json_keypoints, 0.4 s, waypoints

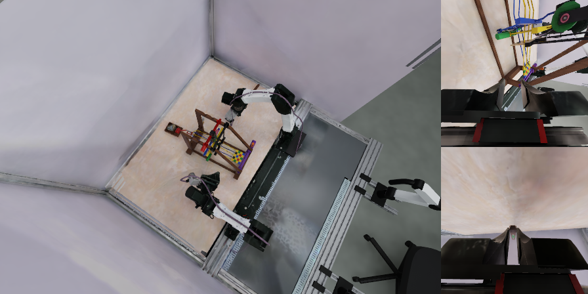R 353 -333 52, 3 -29 -96, 100 -7 5, 15. L 241 165 149, 38 -80 -47, -15 -55 82, 36. Camera 128 300 1298, 15 -24 -96, -84 -54 1
{"right": {"points": [349.1, -297.2, 166.3, 334.9, -331.3, 50.8, 370.2, -333.9, 52.6]}, "left": {"points": [195.6, 260.8, 205.2, 237.2, 149.5, 172.3, 245.5, 180.5, 126.0]}}

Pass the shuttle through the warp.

{"right": {"points": [351.2, -306.7, 216.4, 329.9, -330.4, 100.2, 347.8, -339.4, 100.5]}, "left": {"points": [204.5, 258.5, 207.2, 250.2, 151.9, 165.8, 235.9, 178.4, 119.0]}}
